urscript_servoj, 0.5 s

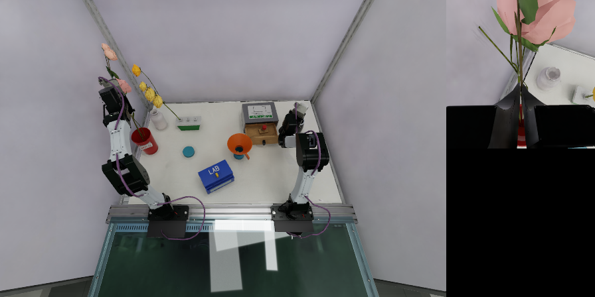R joints 1 115 56 59 43 -2, 510 -409 148, 75 -66 1, 66 75 -3, 16. L joints 23 94 89 -18 -2 1, 456 507 302, 83 39 -40, 42 -91 -3, 4. Camera -170 0 962, 50 3 -87, 0 -100 -3
servoj([0.0248, 2.0105, 0.9777, 1.0350, 0.7441, -0.0285]) # right
rq_move(209) # right
servoj([0.3952, 1.6392, 1.5558, -0.3191, -0.0398, 0.0140]) # left
rq_move(244) # left

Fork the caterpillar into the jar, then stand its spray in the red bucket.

servoj([0.0349, 2.0891, 0.9457, 1.1970, 0.7472, -0.0318]) # right
rq_move(255) # right
servoj([0.3875, 1.5678, 1.2117, 0.0080, -0.0466, 0.0126]) # left
rq_move(255) # left
